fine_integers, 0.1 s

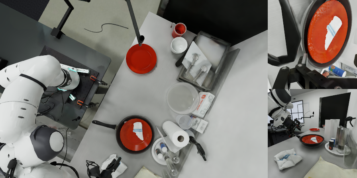R 561 -331 176, 20 64 -74, 22 71 67, 88. Camera 454 127 1080, -2 3 -100, 89 46 0
56104,-33078,17615,4337,27985,10794,8819

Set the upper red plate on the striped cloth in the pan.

56222,-33078,17771,4268,27961,10764,8812
